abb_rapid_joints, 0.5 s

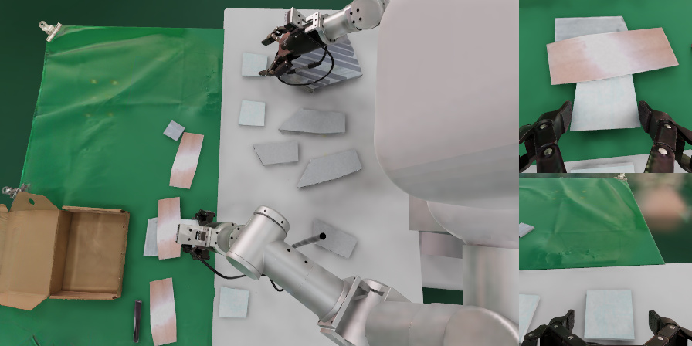R joints -5 38 -85 83 89 -12 38, 319 -426 41, 70 1 -72, 1 -100 0, 96. L joints -46 -9 122 -82 1 65 -121, 464 121 27, 48 -1 -88, -2 -100 0, 78. Camera 279 105 990, 2 -18 -98, -100 -9 0
T_ROB_R: MoveAbsJ [-4.9,38.4,-84.7,83.3,89.5,-12.1,37.8], vmax, fine, tool0;
T_ROB_R: g_MoveTo 96.4;
T_ROB_L: MoveAbsJ [-45.9,-9.1,122.0,-81.6,0.7,64.5,-121.0], vmax, fine, tool0;
T_ROB_L: g_MoveTo 77.7;

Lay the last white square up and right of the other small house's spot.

T_ROB_R: g_MoveTo 97.4;
T_ROB_L: MoveAbsJ [-43.1,-10.9,121.6,-95.0,-1.9,78.4,-120.3], vmax, fine, tool0;
T_ROB_L: g_MoveTo 64.6;
